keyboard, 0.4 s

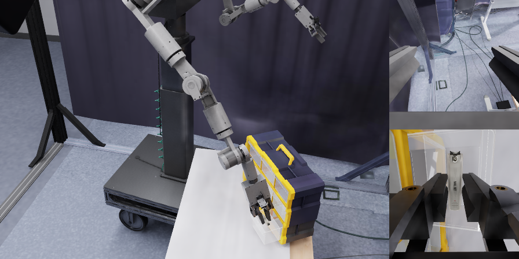R 287 1264 1203, 31 95 -6, -91 27 -31, 15. L 687 853 2100, 69 67 -28, -36 -1 -93, 74. Base. Camera 1381, 0 56 83, 100 0 0

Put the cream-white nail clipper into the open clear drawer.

R> d2 f7 x15 L> r1
